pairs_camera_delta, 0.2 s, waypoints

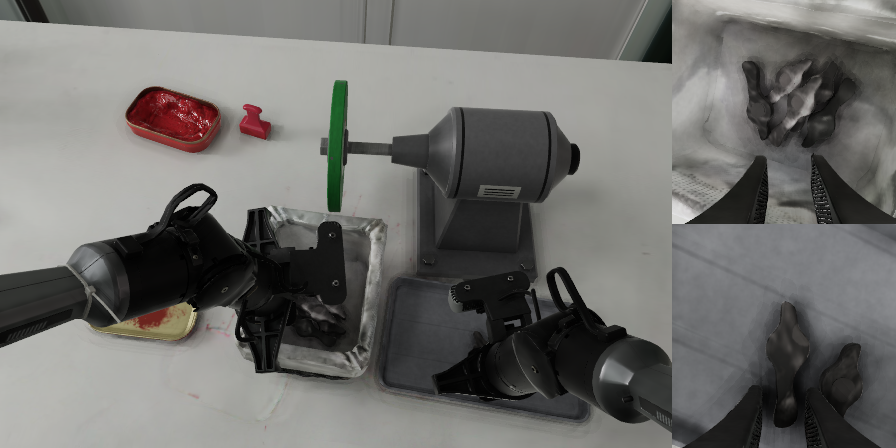R 179 170 728, -3 32 95, 98 -19 9, 22. L -56 82 703, 22 25 94, 8 96 -27, 24. Camera 724, 0 -53 -85

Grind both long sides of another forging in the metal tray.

R: position x=+1 y=+1 z=+2 rotation rx=+0.0 ry=+0.0 rz=+0.0 grip=+1 | L: position x=+0 y=+0 z=+0 grip=+1
